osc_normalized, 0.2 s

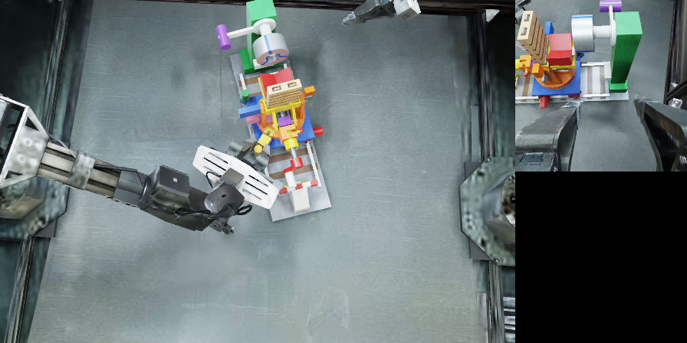R 291 -113 216, -24 77 -59, 96 30 0, 50. L 81 12 86, 66 -33 -68, -45 -89 -1, 12. Camera -184 7 948, 25 1 -97, 5 -100 1

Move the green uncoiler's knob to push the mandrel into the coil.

[0.000, 0.000, 0.000, 0.000, 0.000, 0.000, -0.54, -0.066, -0.022, 0.004, 0.000, 0.000, 0.000, 0.72]
